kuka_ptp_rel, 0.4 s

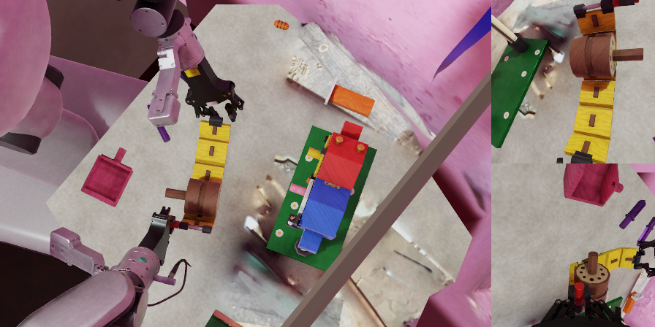R joints 61 70 -84 -118 -39 -40 33, 300 -124 85, 3 54 -84, -11 84 53, 11. L joints 19 17 18 -126 54 33 -56, 325 96 30, 52 -37 -77, -85 -32 -42, 26. Camera 459 -202 1343, -5 17 -98, 96 29 0

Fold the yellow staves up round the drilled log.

R: PTP_REL {A1 -4.55, A2 0.30, A3 0.15, A4 4.52, A5 -6.48, A6 -1.13, A7 -17.87}
R: GRIP(0.0)
L: GRIP(26.4)
